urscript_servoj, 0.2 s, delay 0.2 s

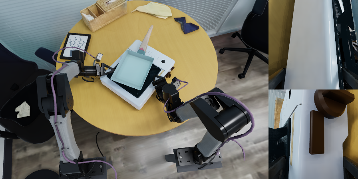R joints 25 105 25 55 13 80, 382 -136 60, 89 16 -42, -35 -35 -87, 71. L joints 0 139 96 -33 67 5, 475 116 56, 10 -92 -38, -32 -39 86, 69. Camera 20 17 813, 40 -3 -92, -10 -99 -1
servoj([0.4300, 1.8380, 0.4288, 0.9636, 0.2356, 1.3908]) # right
rq_move(52) # right
servoj([0.0015, 2.4223, 1.6766, -0.5705, 1.1708, 0.0955]) # left
rq_move(58) # left

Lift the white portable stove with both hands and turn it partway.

servoj([0.4376, 1.8897, 0.4195, 0.9719, 0.2912, 1.3638]) # right
rq_move(169) # right
servoj([0.0030, 2.4406, 1.6750, -0.5465, 1.1912, 0.0507]) # left
rq_move(175) # left
